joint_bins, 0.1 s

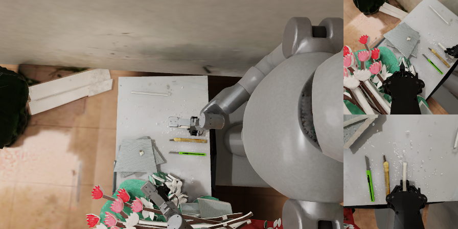R joints -5 9 -45 -87 61 37 -59, 264 -48 20, 27 0 -96, -1 -100 -1, 12. L joints 2 43 19 -98 -10 42 -36, 404 225 151, 41 -40 -82, -70 -71 -1, 0. Camera 343 85 1283, 1 -15 -99, -100 -5 0

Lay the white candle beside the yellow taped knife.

128 128 128 128 128 128 128 0 128 128 128 128 128 128 128 0
